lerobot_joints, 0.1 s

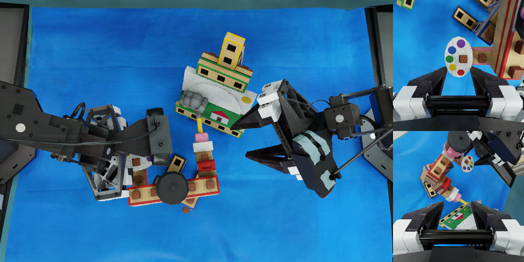R joints 9 -21 36 -5 24 -35, -50 -74 226, -8 77 -63, 71 49 51, 52. L joints -13 -7 25 3 64 -23, -66 142 141, 3 -16 -99, -99 -15 0, 44. Camera -163 15 770, 23 -1 -97, 0 -100 1
{"right_j1.pos": 8.6, "right_j2.pos": -20.7, "right_j3.pos": 36.0, "right_j4.pos": -5.2, "right_j5.pos": 23.6, "right_j6.pos": -35.0, "right_grip.pos": 82, "left_j1.pos": -12.9, "left_j2.pos": -6.8, "left_j3.pos": 24.6, "left_j4.pos": 3.2, "left_j5.pos": 64.3, "left_j6.pos": -22.7, "left_grip.pos": 70}

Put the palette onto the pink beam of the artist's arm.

{"right_j1.pos": 8.6, "right_j2.pos": -20.7, "right_j3.pos": 36.0, "right_j4.pos": -5.2, "right_j5.pos": 23.6, "right_j6.pos": -35.0, "right_grip.pos": 81, "left_j1.pos": -13.0, "left_j2.pos": -7.5, "left_j3.pos": 24.7, "left_j4.pos": 3.5, "left_j5.pos": 64.1, "left_j6.pos": -22.8, "left_grip.pos": 0}
